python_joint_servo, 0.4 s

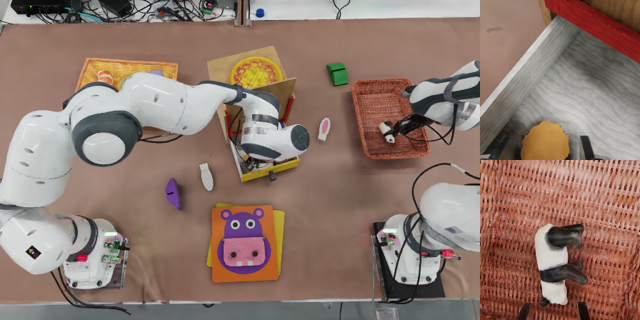R joints -26 -4 18 -160 18 153 -38, 361 -566 84, -3 13 -99, 26 -96 -13, 38. L joints -42 49 -34 -92 47 110 -147, 289 -12 34, 20 37 -91, 79 -61 -7, 56. Camera -98 23 1034, 35 0 -94, -1 -100 -1
right.servo_j([-0.460, -0.070, 0.311, -2.793, 0.314, 2.669, -0.666])
right.gripper.move(0.038)
left.servo_j([-0.727, 0.862, -0.601, -1.608, 0.822, 1.913, -2.571])
left.gripper.move(0.056)

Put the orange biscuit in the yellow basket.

right.servo_j([-0.462, -0.109, 0.308, -2.800, 0.331, 2.623, -0.676])
right.gripper.move(0.039)
left.servo_j([-0.732, 0.835, -0.575, -1.656, 0.830, 1.971, -2.567])
